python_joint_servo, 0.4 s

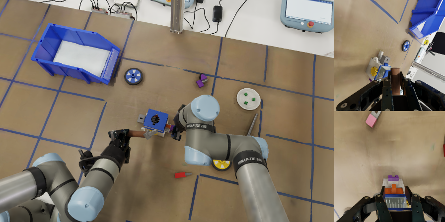R joints 97 -79 118 -133 -75 101, 472 -108 107, 1 26 -97, -100 5 0, 49. L joints -129 -92 -139 2 117 -139, 381 53 202, 74 -2 -67, 63 37 68, 22. Camera 256 -122 972, 30 7 -95, 22 -98 0
right.servo_j([1.695, -1.372, 2.054, -2.314, -1.311, 1.754])
right.gripper.move(0.049)
left.servo_j([-2.248, -1.613, -2.419, 0.041, 2.045, -2.424])
left.gripper.move(0.022)

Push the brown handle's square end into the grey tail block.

right.gripper.move(0.050)
left.servo_j([-2.326, -1.634, -2.408, 0.119, 2.087, -2.325])
left.gripper.move(0.000)
